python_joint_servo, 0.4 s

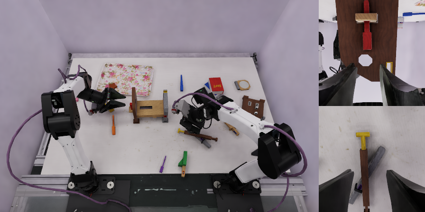R joints 30 84 56 -40 -19 -39, 245 -124 83, 16 45 -88, 95 -30 2, 49. L joints 7 113 78 -62 52 -81, 351 192 122, 2 -79 -61, 100 3 0, 37. Camera -189 24 952, 53 -1 -85, 0 -100 0
right.servo_j([0.528, 1.471, 0.977, -0.691, -0.331, -0.682])
right.gripper.move(0.049)
left.servo_j([0.118, 1.966, 1.363, -1.087, 0.908, -1.419])
left.gripper.move(0.037)

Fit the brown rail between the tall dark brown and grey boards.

right.servo_j([0.533, 1.478, 0.972, -0.703, -0.366, -0.697])
right.gripper.move(0.050)
left.servo_j([0.118, 1.966, 1.361, -1.087, 0.908, -1.419])
